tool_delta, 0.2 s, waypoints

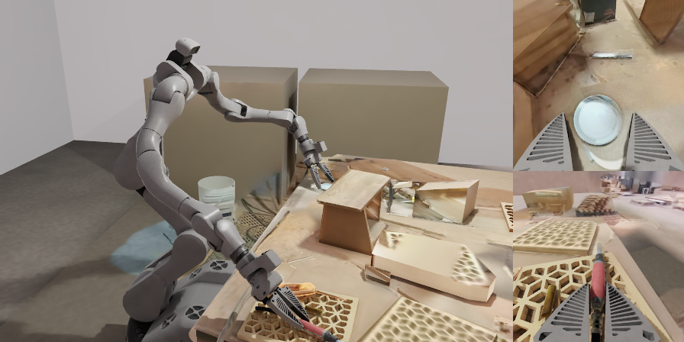R 125 825 1039, 68 54 -49, -59 0 -81, 26. L 351 843 2122, 44 81 -38, -65 -1 -76, 111. Base. Camera 867, 0 34 94, 100 0 0

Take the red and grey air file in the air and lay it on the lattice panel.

R501500502500500500526 L499500503500500500466 B499500500
